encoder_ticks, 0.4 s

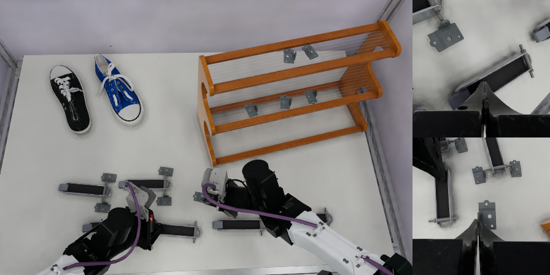R joints 34 77 36 4 -35 -24, 239 -42 105, 22 85 -48, 97 -26 0, 2. L joints -43 70 15 18 7 -25, 192 77 34, 50 -65 -58, -50 -76 42, 0. Camera 7 2 1003, 41 -5 -91, -4 -100 4
2431,2919,2463,2094,1649,1781,2,1556,2840,2222,2257,2130,1763,0

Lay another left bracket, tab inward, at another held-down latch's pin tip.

2449,2967,2424,2152,1615,1762,0,1556,2843,2223,2235,2129,1763,0
